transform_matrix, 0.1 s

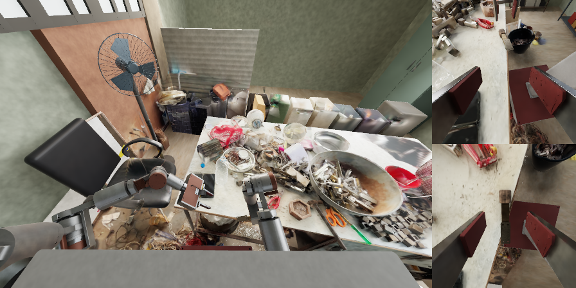R 331 -191 106, 4 -25 -97, -99 -11 -1, 52. L 373 37 138, -14 -75 -65, -98 18 0, 61. Base. Camera 62 0 863, 71 0 -70, 1 -100 0
right matrix: 0.107 -0.994 0.035 0.331 -0.961 -0.113 -0.254 -0.191 0.256 -0.007 -0.967 0.106; gripper: 0.052
left matrix: -0.114 -0.984 -0.135 0.373 -0.641 0.177 -0.747 0.037 0.759 0.002 -0.651 0.138; gripper: 0.061
base: 0.000 0.000 0.000

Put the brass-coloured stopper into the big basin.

right matrix: 0.113 -0.993 0.027 0.329 -0.958 -0.116 -0.263 -0.191 0.264 0.004 -0.964 0.071; gripper: 0.050
left matrix: -0.113 -0.984 -0.135 0.373 -0.641 0.176 -0.747 0.037 0.759 0.003 -0.651 0.137; gripper: 0.059
